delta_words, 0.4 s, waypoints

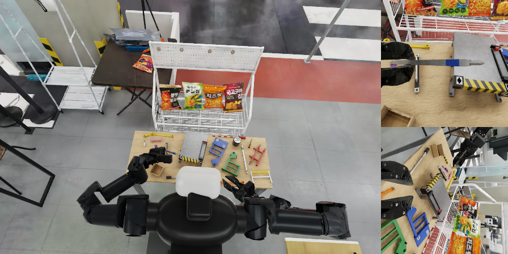R 234 1217 387, -58 42 70, 77 1 63, 23. L -141 1292 600, 30 75 59, -3 63 -78, 10. Camera 1408, 2 85 52, 100 -3 0

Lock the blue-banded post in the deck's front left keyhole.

R open 1 L right 18 up 22 near 11 tipnear 1 ccw 17 tipright 18 close 10
